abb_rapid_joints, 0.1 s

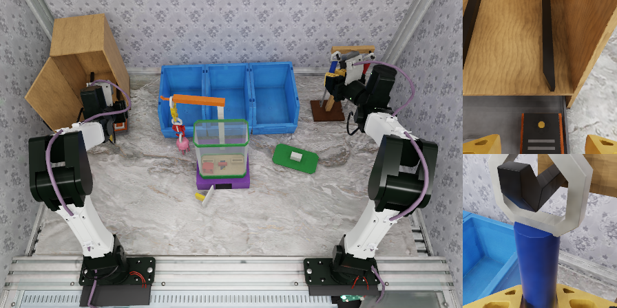R joints -11 105 69 19 -37 -12, 530 -304 219, 86 45 -25, 47 -88 2, 16. L joints 8 108 62 11 0 -1, 502 387 98, 80 13 -59, 17 -99 0, 48. Camera -153 -5 943, 49 0 -87, 0 -100 0
T_ROB_R: MoveAbsJ [-11.3,105.3,69.3,18.8,-37.3,-11.7], vmax, fine, tool0;
T_ROB_R: g_MoveTo 15.9;
T_ROB_L: MoveAbsJ [8.2,108.4,61.9,10.6,0.2,-0.6], vmax, fine, tool0;
T_ROB_L: g_MoveTo 47.7;

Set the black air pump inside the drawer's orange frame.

T_ROB_R: MoveAbsJ [-11.1,105.3,68.5,18.0,-35.6,-11.3], vmax, fine, tool0;
T_ROB_R: g_MoveTo 0.0;
T_ROB_L: MoveAbsJ [8.3,108.7,61.9,10.5,0.3,-0.5], vmax, fine, tool0;
T_ROB_L: g_MoveTo 48.5;
